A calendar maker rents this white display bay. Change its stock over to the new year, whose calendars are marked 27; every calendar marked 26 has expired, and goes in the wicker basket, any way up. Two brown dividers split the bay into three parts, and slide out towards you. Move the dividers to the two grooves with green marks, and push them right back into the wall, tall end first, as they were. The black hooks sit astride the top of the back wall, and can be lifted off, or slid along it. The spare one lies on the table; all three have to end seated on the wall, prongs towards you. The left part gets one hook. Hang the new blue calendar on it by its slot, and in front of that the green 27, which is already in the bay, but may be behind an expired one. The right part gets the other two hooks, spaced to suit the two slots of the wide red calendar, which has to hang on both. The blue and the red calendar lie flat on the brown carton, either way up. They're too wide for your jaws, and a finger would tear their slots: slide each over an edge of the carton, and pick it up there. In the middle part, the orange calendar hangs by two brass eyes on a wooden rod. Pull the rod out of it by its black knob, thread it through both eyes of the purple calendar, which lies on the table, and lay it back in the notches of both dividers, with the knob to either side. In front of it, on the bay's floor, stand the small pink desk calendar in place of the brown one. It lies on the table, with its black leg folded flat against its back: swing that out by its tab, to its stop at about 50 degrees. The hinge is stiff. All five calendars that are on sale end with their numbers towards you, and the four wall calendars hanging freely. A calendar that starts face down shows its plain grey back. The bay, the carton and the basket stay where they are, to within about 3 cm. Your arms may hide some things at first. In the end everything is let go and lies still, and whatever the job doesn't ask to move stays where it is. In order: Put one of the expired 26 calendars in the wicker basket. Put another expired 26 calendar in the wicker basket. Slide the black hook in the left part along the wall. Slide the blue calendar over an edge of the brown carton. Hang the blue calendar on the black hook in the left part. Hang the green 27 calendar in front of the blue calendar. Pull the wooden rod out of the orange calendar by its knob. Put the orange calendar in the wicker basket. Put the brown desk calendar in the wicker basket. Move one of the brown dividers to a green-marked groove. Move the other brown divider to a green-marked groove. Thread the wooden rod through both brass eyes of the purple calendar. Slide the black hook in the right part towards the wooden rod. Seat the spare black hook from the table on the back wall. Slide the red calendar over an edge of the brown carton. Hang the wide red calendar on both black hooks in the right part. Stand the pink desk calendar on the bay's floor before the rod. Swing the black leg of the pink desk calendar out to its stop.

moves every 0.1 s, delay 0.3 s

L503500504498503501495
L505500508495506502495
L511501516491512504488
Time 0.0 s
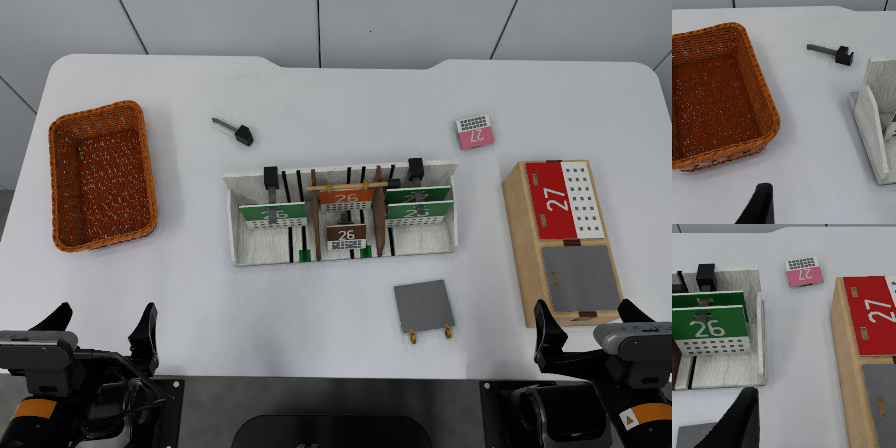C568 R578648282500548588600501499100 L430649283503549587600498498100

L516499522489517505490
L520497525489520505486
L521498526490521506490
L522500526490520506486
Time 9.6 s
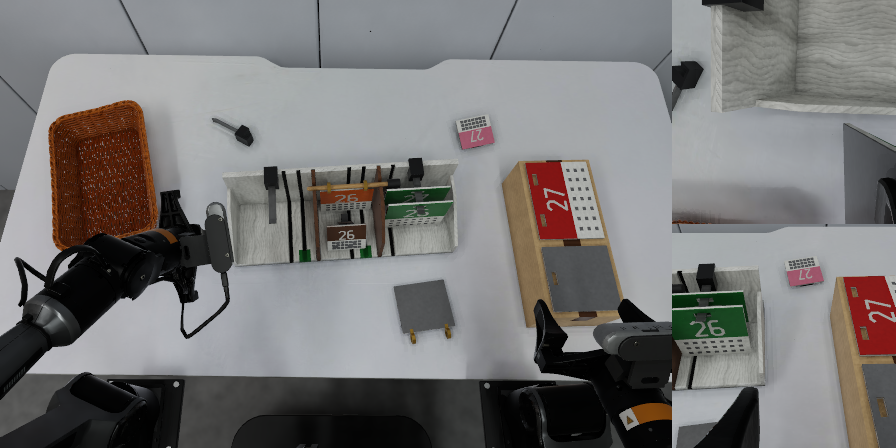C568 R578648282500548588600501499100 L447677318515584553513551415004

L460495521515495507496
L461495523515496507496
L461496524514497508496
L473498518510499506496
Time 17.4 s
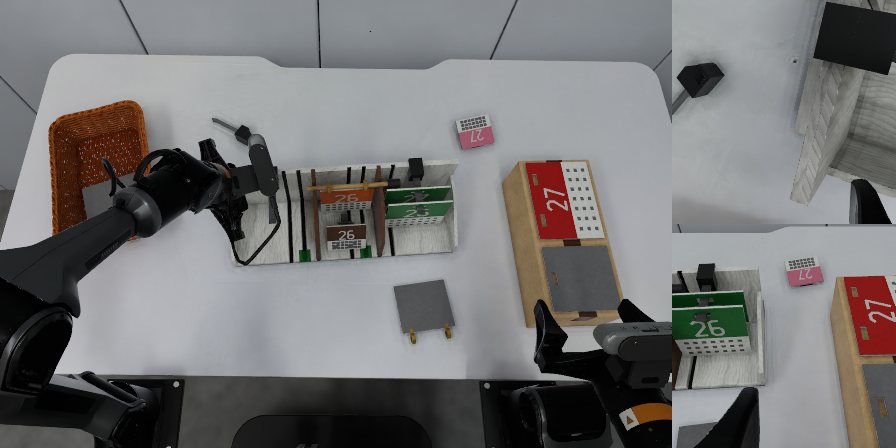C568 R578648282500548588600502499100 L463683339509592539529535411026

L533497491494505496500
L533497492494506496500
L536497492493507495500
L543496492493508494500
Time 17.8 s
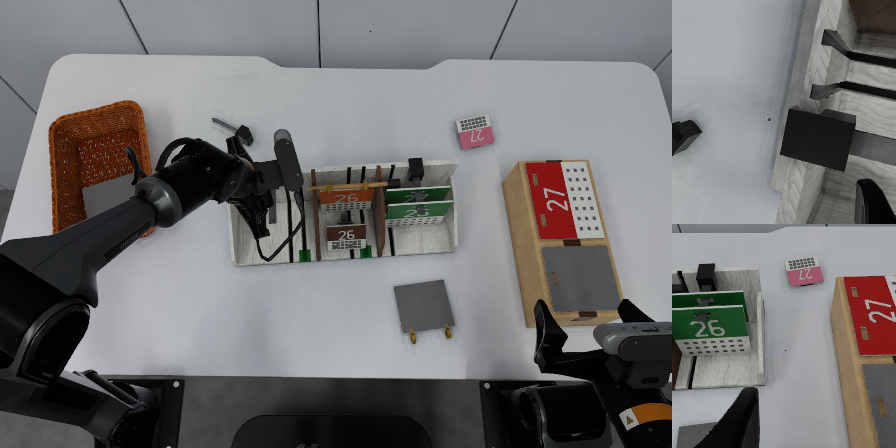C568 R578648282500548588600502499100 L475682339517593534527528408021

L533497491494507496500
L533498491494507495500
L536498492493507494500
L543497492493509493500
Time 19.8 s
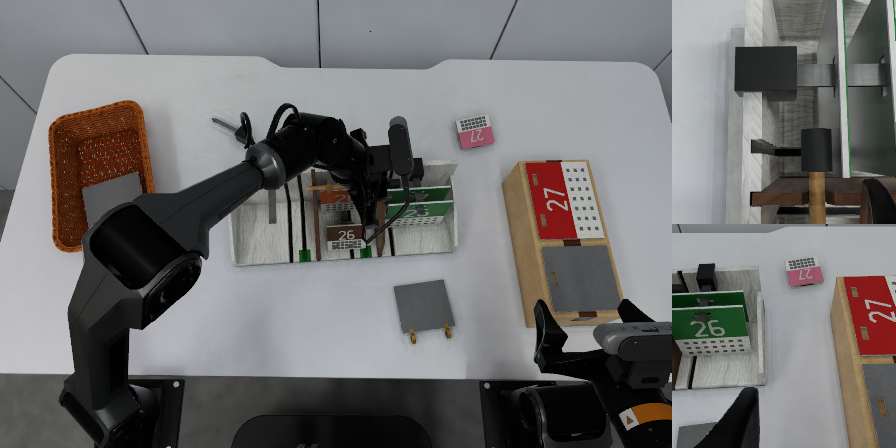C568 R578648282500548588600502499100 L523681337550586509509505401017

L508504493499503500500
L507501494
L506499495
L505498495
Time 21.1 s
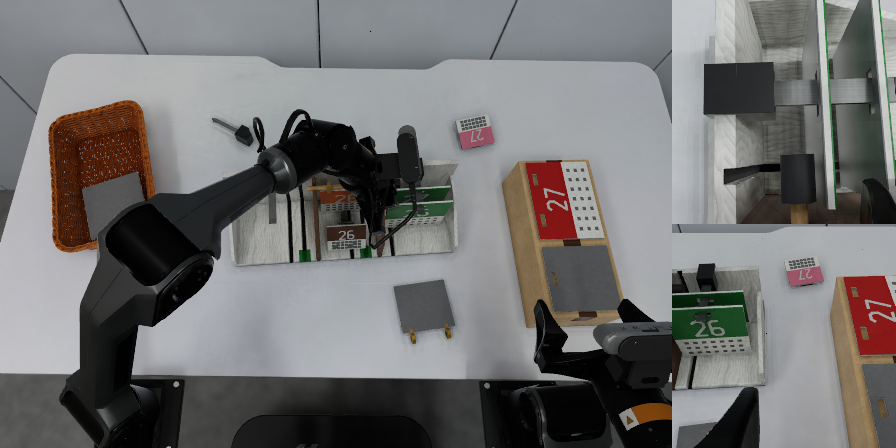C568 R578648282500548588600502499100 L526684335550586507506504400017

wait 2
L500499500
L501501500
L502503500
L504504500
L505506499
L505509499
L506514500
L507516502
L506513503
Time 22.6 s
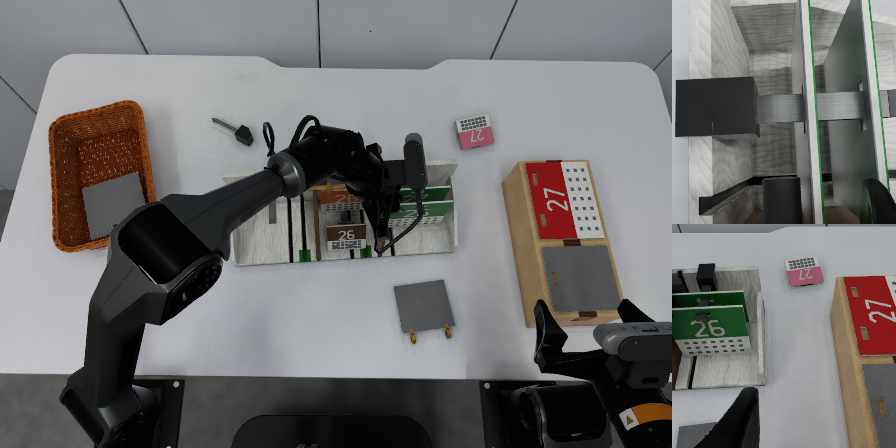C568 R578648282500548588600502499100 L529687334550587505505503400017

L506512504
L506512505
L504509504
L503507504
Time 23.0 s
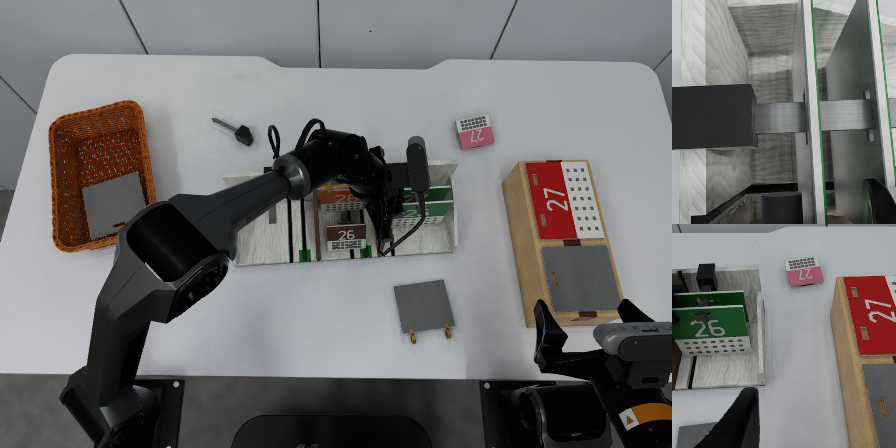C568 R578648282500548588600502499100 L530690334550587505505503400017

L502505504
L502505504
L501505503501500499483
L501505503501500499483
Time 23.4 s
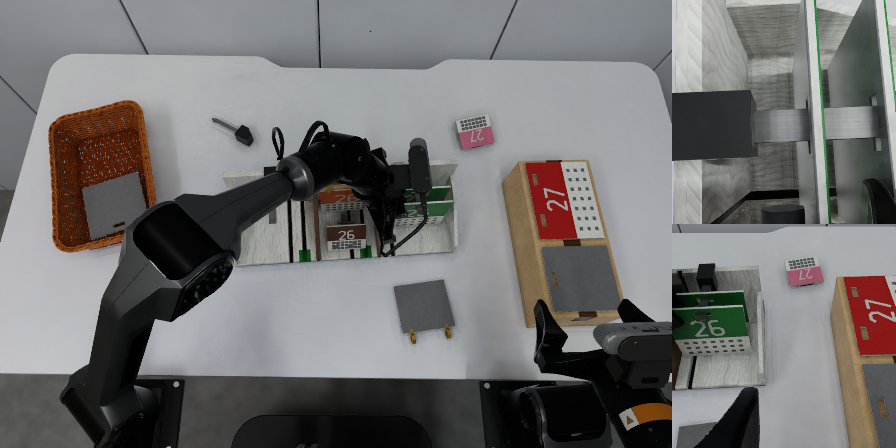C568 R578648282500548588600502499100 L531691334550587505505503400017

L500504503
L499504502
L498504501
L498504501
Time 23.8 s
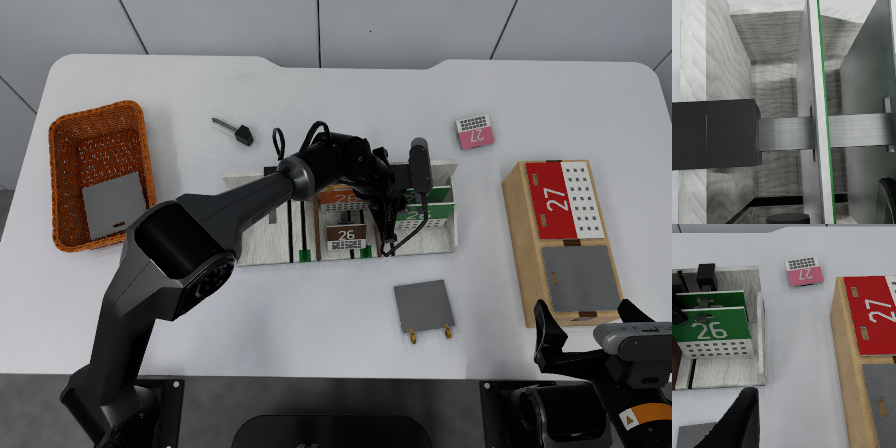C568 R578648282500548588600502499100 L532691335551586506505504400004

L498503501
L498503500
L498503500
L498503500
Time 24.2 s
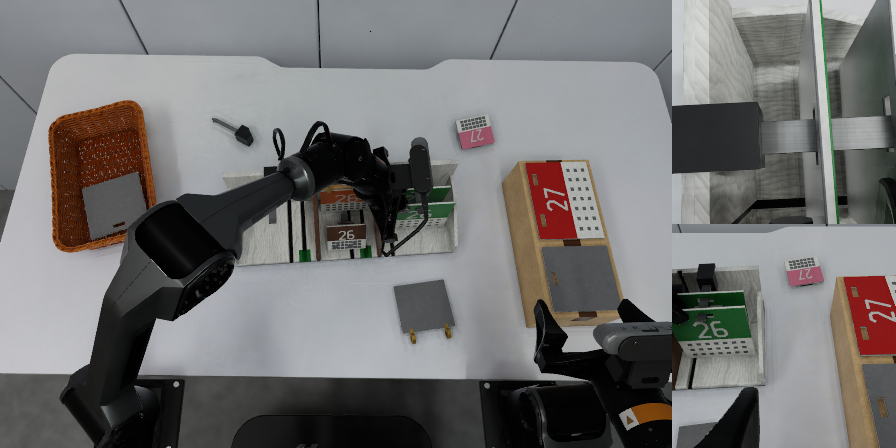C568 R578648282500548588600502499100 L532691335551586506505504400004

L498503500
L499503499
L499503499
L499502499
L499502499
L499502499
L499502499
L499502499
L499502499
L499502499
L499502499
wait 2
L499500496
L499498492500500501496
L499496486500500502496
L498494479500500503496
L499491472
L501488468501501502496
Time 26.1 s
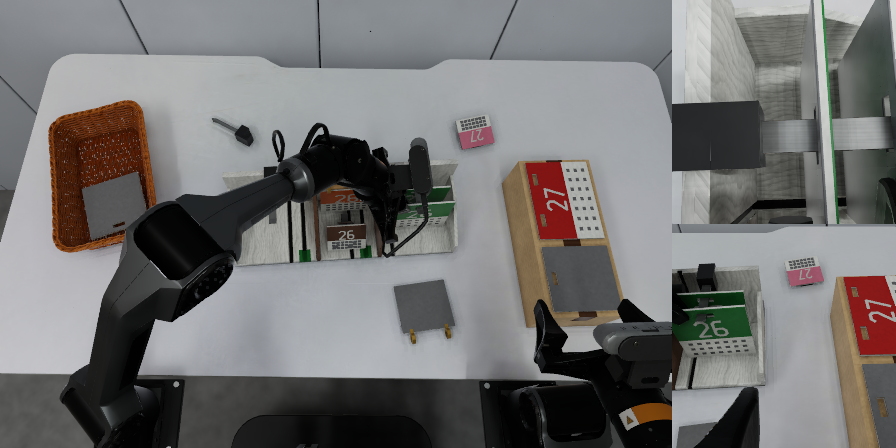C568 R578648282500548588600502499100 L532691335552585508507505400004

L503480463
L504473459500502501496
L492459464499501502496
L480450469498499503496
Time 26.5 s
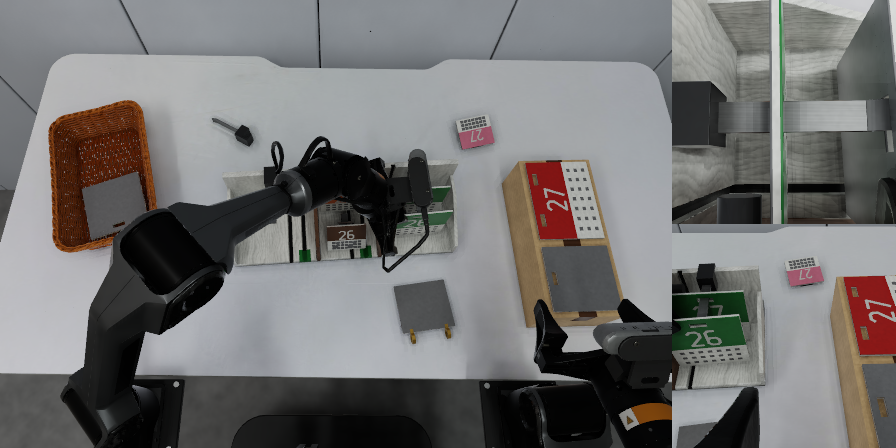C568 R578648282500548588600502499100 L530691326548588508507505400004

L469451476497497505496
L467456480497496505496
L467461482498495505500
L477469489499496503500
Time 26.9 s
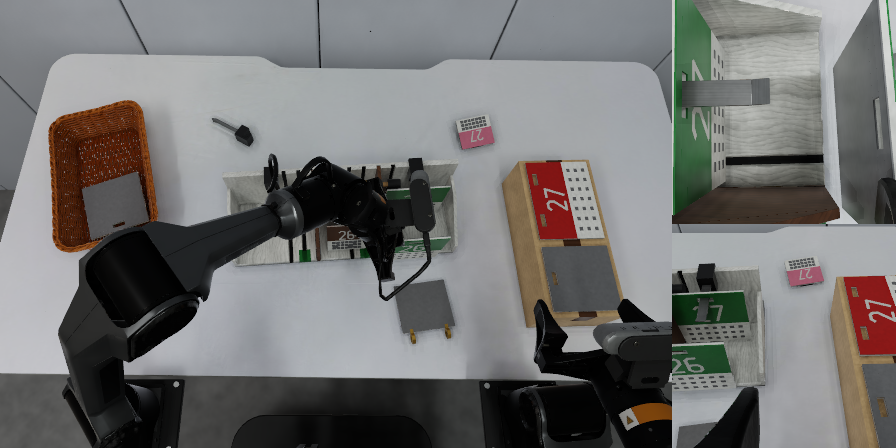C568 R578648282500548588600502499100 L524682315543590505508502400000

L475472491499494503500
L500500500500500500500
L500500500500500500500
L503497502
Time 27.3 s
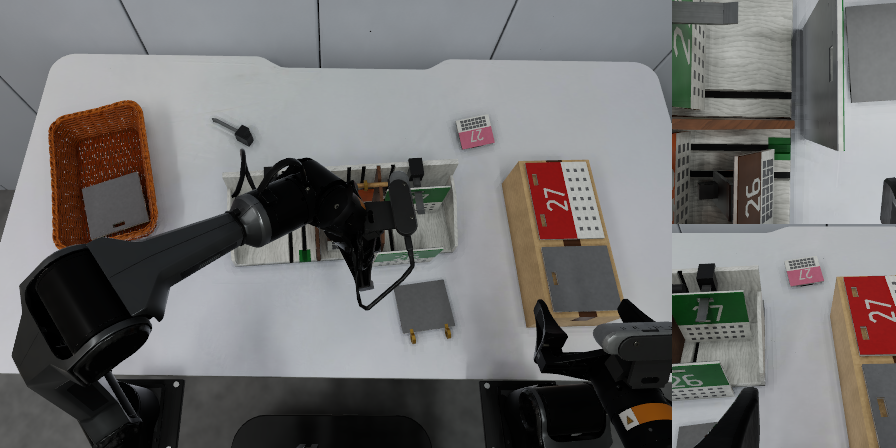C568 R578648282500548588600502499100 L515675310536593504512499401000

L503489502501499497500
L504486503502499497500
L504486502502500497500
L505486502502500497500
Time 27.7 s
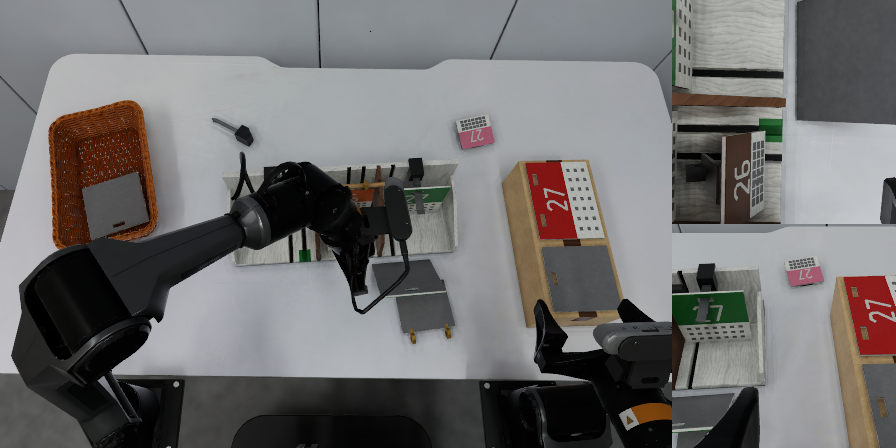C568 R578648282500548588600502499100 L514678310534594502512498401000

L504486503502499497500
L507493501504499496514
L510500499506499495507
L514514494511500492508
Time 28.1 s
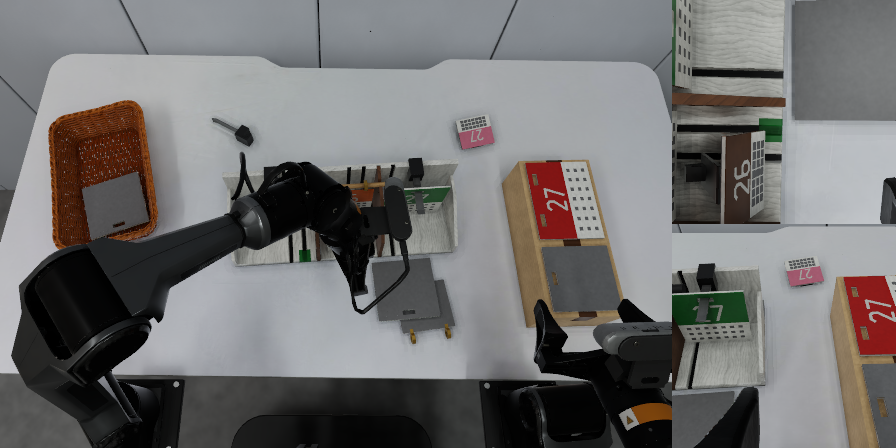C568 R578648282500548588600502499100 L514678310534594502512498401000

L517525489514501491505
L519529487516502490513
L520527487516503488509
L520525487516504487513
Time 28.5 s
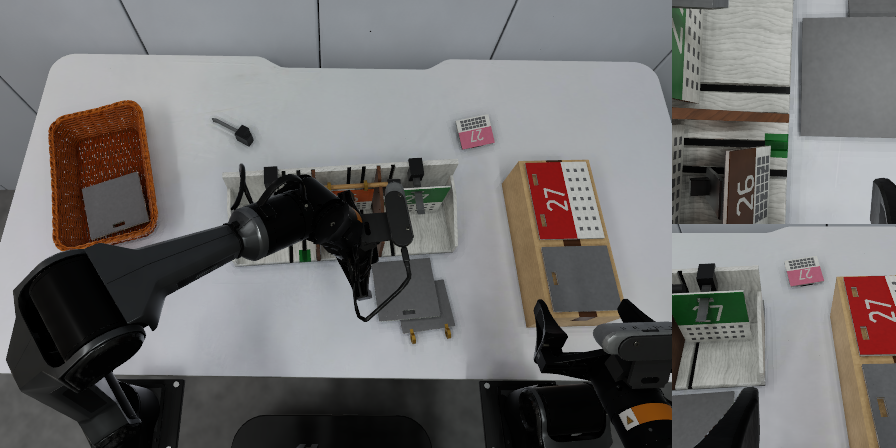C568 R578648282500548588600502499100 L517682308540591511513506401012

L519526486516505487509
L517525484515506487513
L517523482514506486510
L516520481513507486508
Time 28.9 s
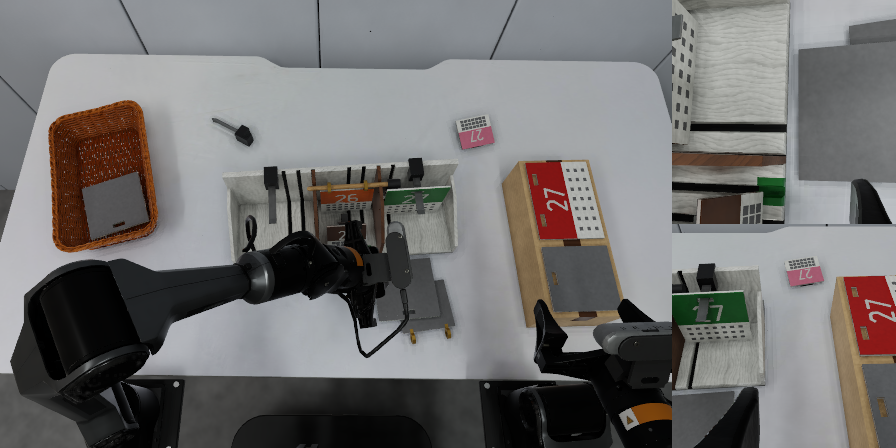C568 R578648282500548588600502499100 L522692303552582524512521403029

L515517481511507486500
L511511485508506489500
L509509487506506491500
L508509488505505492500
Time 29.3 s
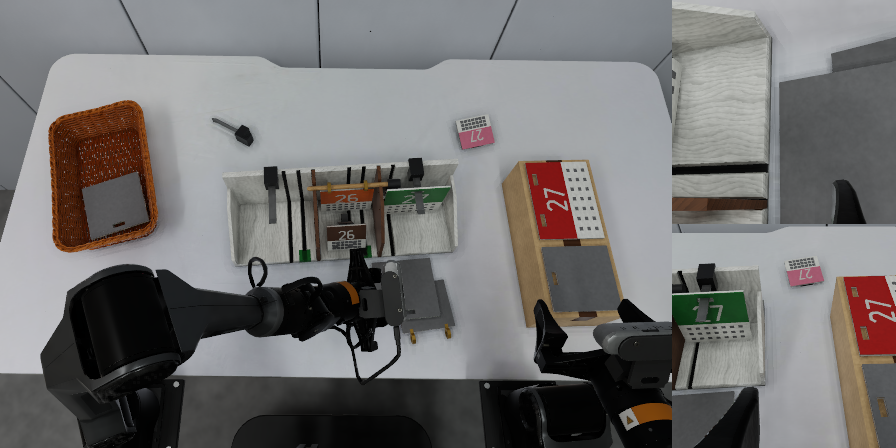C568 R578648282500548588600502499100 L525700298564570531510533406041

L507510488504505493500
L506509489503504494500
L504508493502503496500
L503508496501503498500
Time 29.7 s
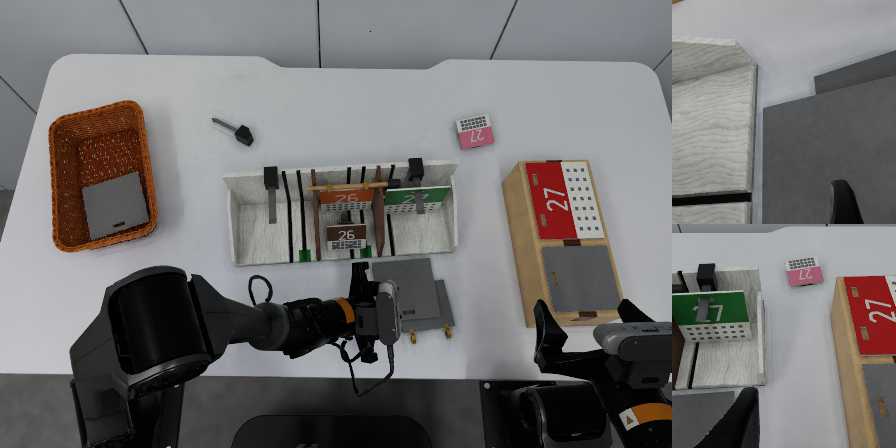C568 R578648282500548588600502499100 L527703295571562532509538408041

L502509498
L501509499
L502506500
L502503501
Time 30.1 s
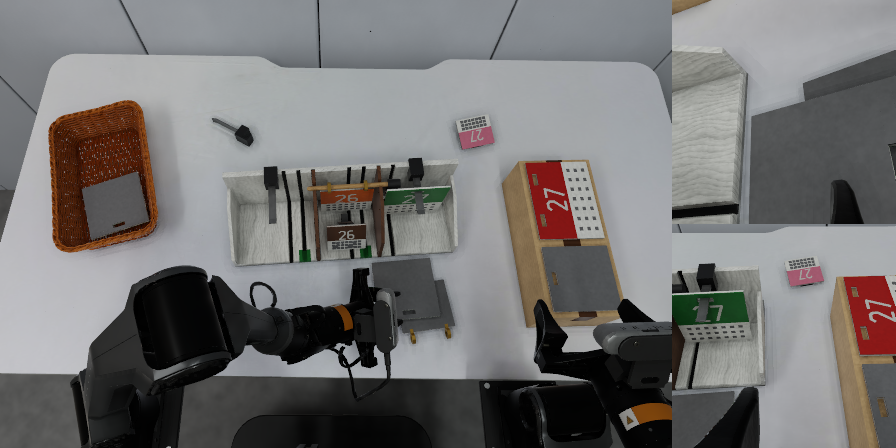C568 R578648282500548588600502499100 L528706294573560531507539408041

L502501501
L503499500
L503499500
L503499500
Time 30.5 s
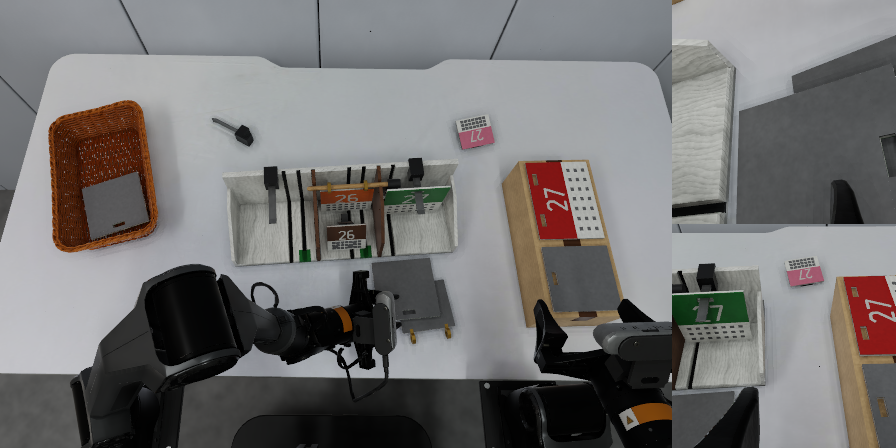C568 R578648282500548588600502499100 L528708293573561531506539408041

L503499500
L503499500
L502499500
L502499501
L502499501
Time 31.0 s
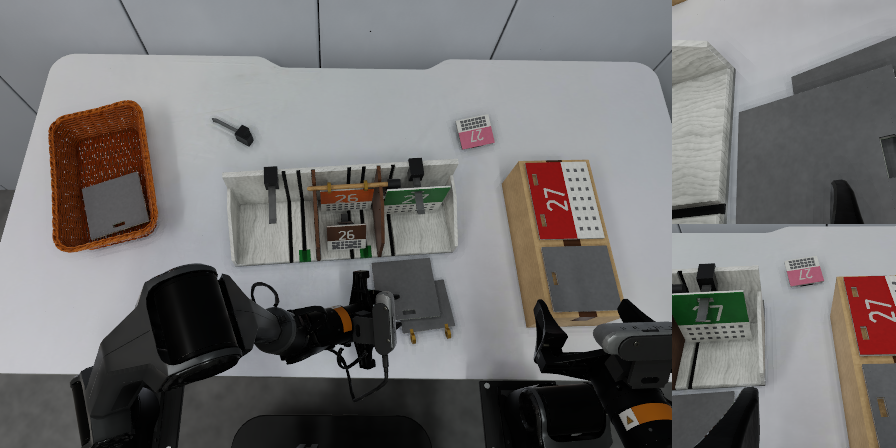C568 R578648282500548588600502499100 L528708293574560530506539408041

hold
hold
hold
hold
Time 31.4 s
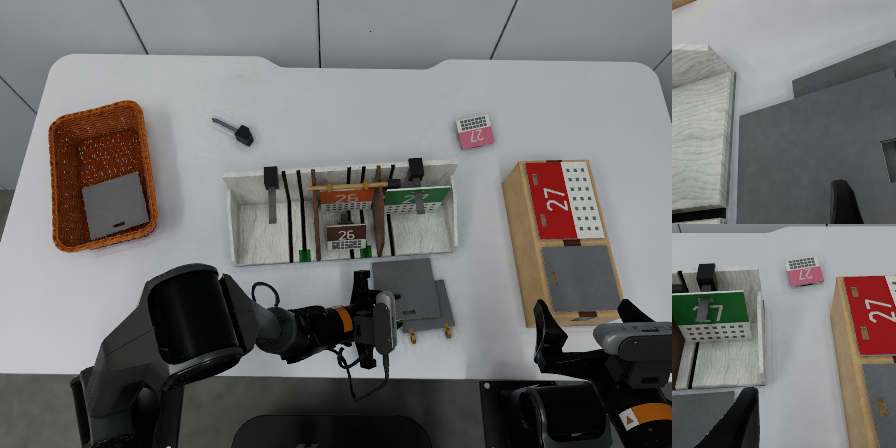C568 R578648282500548588600502499100 L529708293574560530506539408041

L499503499
L498506499
L496511499499500501500
L495515498498500501500
L495516499
L496514501
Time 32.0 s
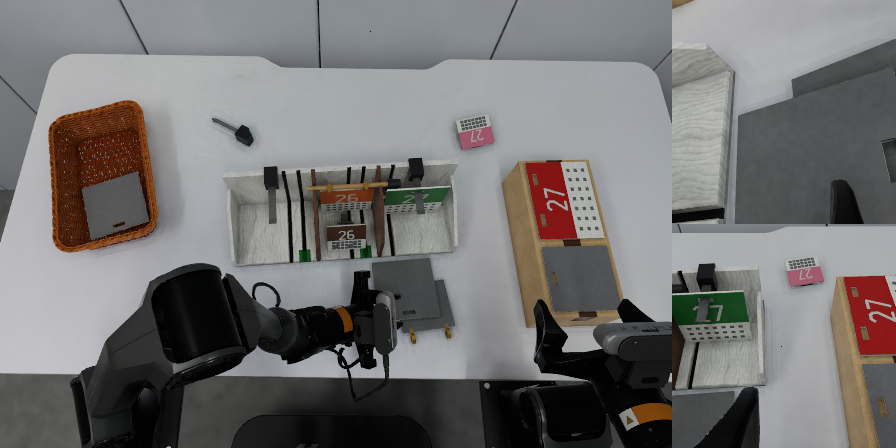C568 R578648282500548588600502499100 L528709294574560530506539408041

L497509503
L498504505
L499501507
L500500508
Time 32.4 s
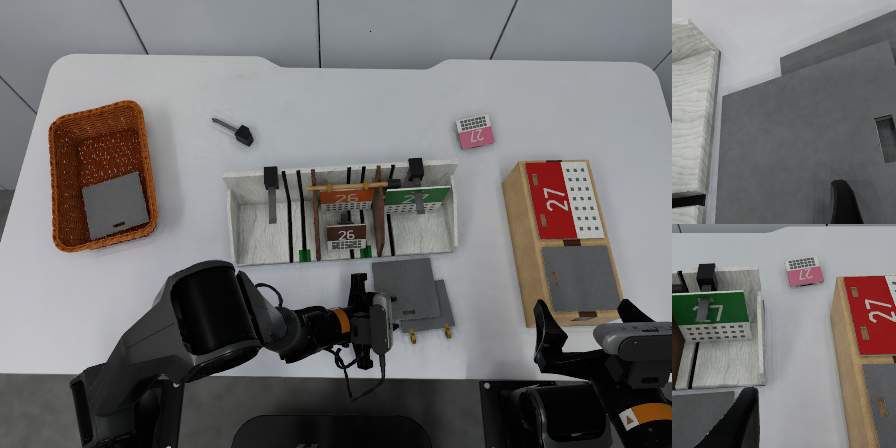C568 R578648282500548588600502499100 L527714294574561530506537407041

L500500508
L499500508
L499501506
L499502505
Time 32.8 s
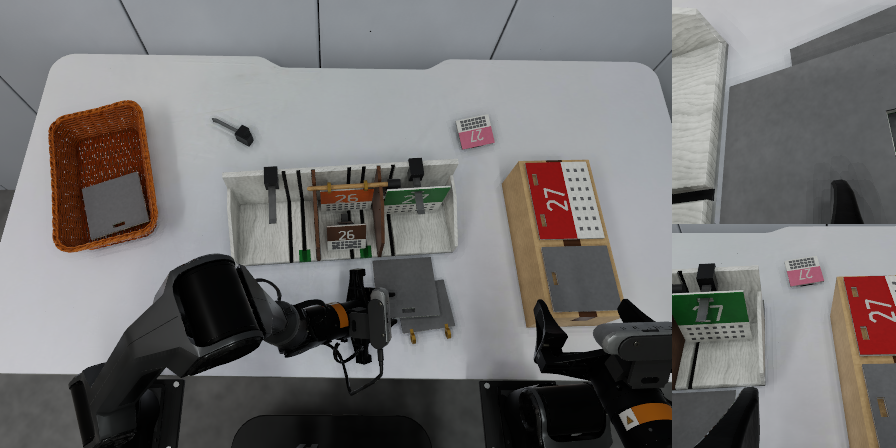C568 R578648282500548588600502499100 L527714297574560530507538408041

L498502504
L497502504
L496503503
L496503503499498502500
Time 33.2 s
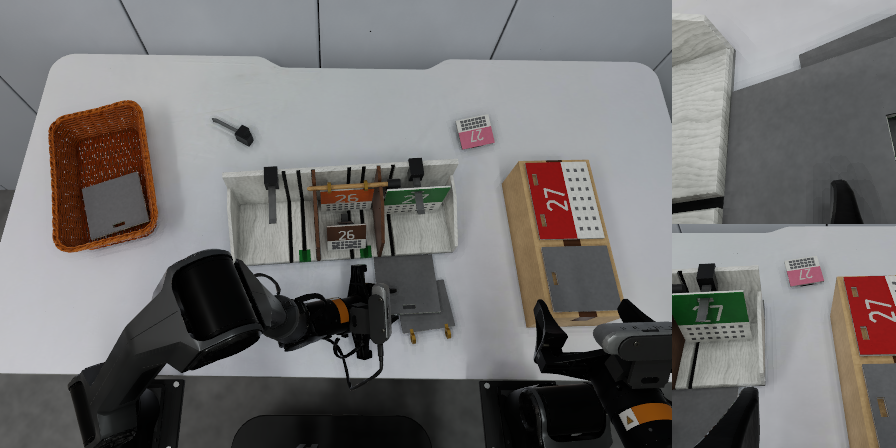C568 R578648282500548588600502499100 L528714297575559529505538408041

L496503503499498502500
L496503503
L497502503
L498501503
L499500503
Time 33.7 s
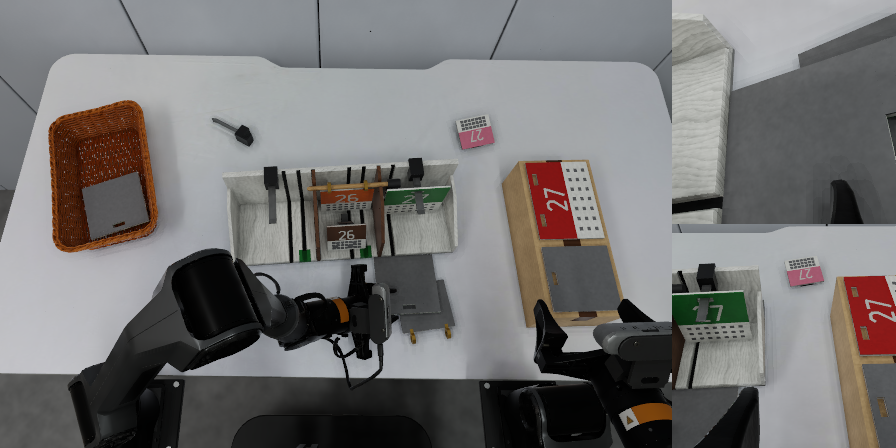C568 R578648282500548588600502499100 L528714297575560528505537407042

L499500502
L499499502
L500499502
L500499502
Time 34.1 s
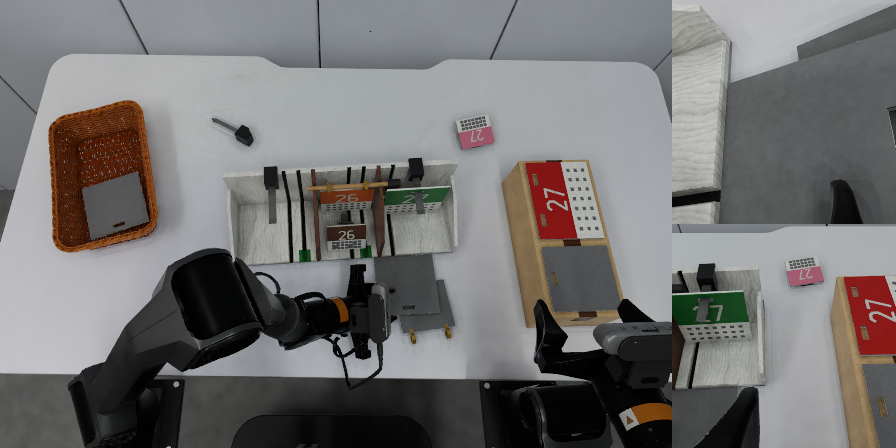C568 R578648282500548588600502499100 L527714298574561528505537407042

L500499502
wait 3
L500498501
L500498502
L500496502501500500500
L500494502
L500493503502500500500
L500493503
L499491503503500500500
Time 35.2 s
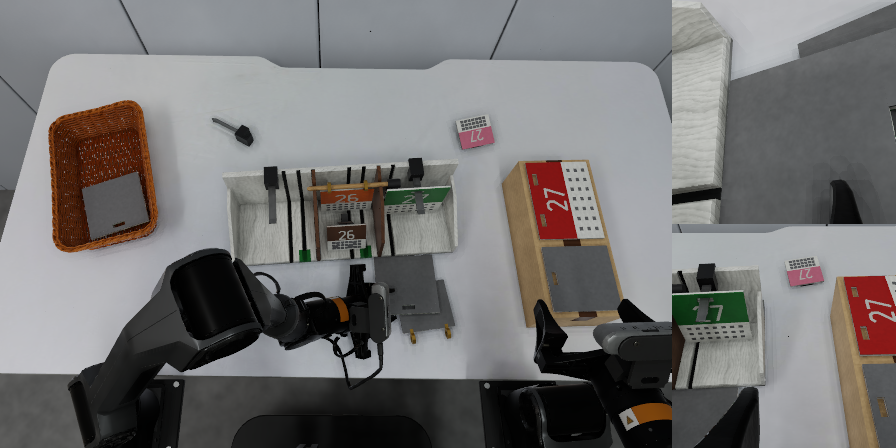C568 R578648282500548588600502499100 L527714298573562529505537407042

L499490503504500500500
L498488502504500501500
L498487501504501501500
L499488496503503501500
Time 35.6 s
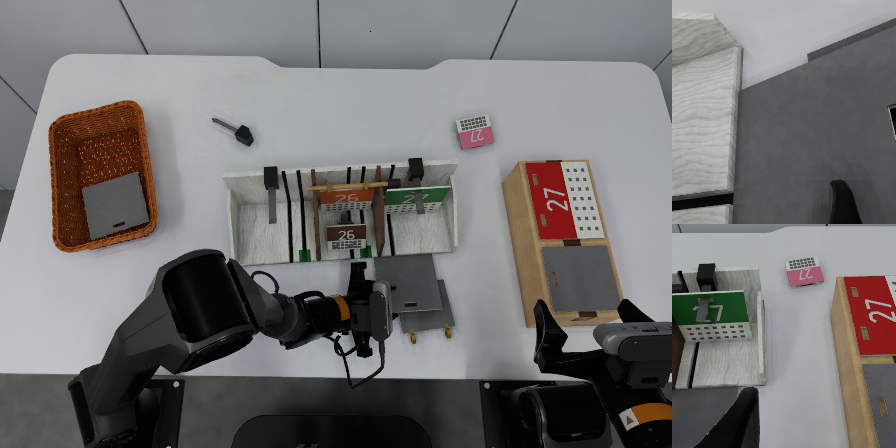C568 R578648282500548588600502499100 L527711299573561531507539408042

L499489493503504502500
L499490493503504502500
L499491492504504502500
L499491493504505502500
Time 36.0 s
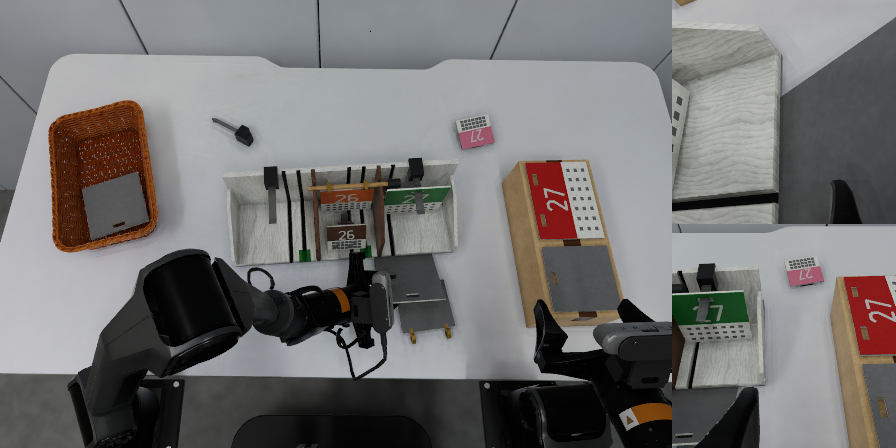C568 R578648282500548588600502499100 L527706303573558535510542410042

L498491494504505502500
L498493495504505503500
L498494497504504503500
L498496499504504503500
